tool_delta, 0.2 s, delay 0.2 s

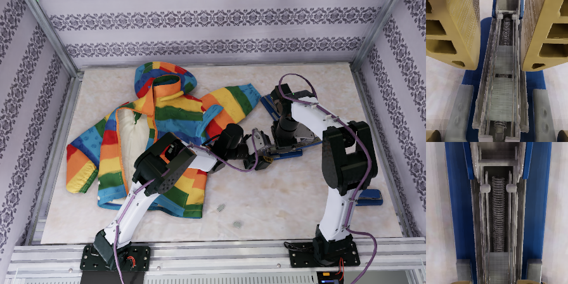R 214 910 501, -2 100 -1, 14 0 -99, 21. L 176 942 493, 91 38 18, 19 -1 -98, 59. Camera 953, -1 87 49, 100 1 0

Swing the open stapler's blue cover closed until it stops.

R504502469500500500503 L500500500500500500486
